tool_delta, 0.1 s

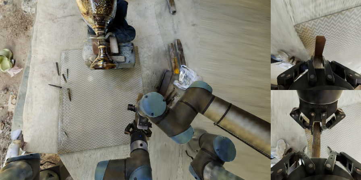R 97 670 36, 0 100 0, -99 0 12, 78. L 89 701 -32, 7 83 56, -99 0 12, 35. Camera 820, 11 97 21, 99 -11 0

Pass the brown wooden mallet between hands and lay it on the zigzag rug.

R499500495500500500501 L500500500500500500465
